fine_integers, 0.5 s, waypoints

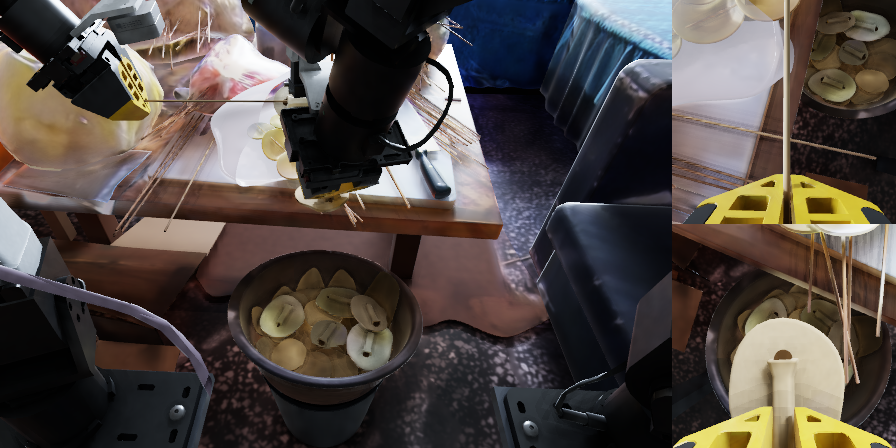R 201 32 532, 35 21 -91, 38 -92 -7, 8. L 286 249 564, 11 -56 -82, -98 -19 0, 1. Camera -138 19 798, 73 1 -69, 3 -100 3
20078,3233,53204,-28852,-5514,-5915,815,28608,24890,56401,20724,-17017,6433,63

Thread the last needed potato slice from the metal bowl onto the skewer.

23212,-4896,51770,-22909,-16748,-6768,0,28614,24910,56374,20709,-17012,6327,0
